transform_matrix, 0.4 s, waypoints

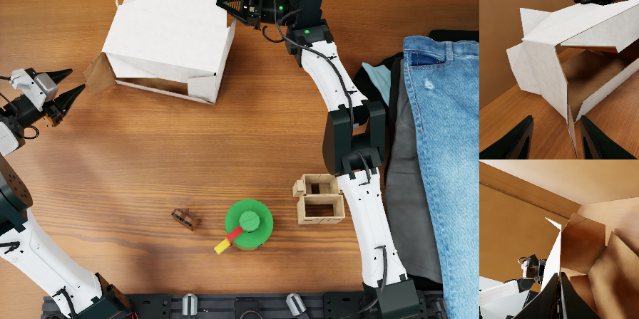R 619 49 161, 18 98 -2, 35 -9 -93, 3. L 465 360 104, 68 -72 -14, -73 -64 -26, 40. Camera 29 35 866, 32 -3 -95, -1 -100 2
right matrix: 0.918 0.354 0.179 0.619 -0.158 -0.086 0.984 0.049 0.364 -0.931 -0.023 0.161; gripper: 0.003
left matrix: -0.101 -0.725 0.681 0.465 -0.282 -0.635 -0.719 0.360 0.954 -0.265 -0.140 0.104; gripper: 0.040

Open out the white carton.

right matrix: 0.921 0.350 0.169 0.619 -0.149 -0.083 0.985 0.051 0.359 -0.933 -0.024 0.160; gripper: 0.000
left matrix: -0.135 -0.746 0.653 0.475 -0.257 -0.610 -0.750 0.340 0.957 -0.269 -0.109 0.108
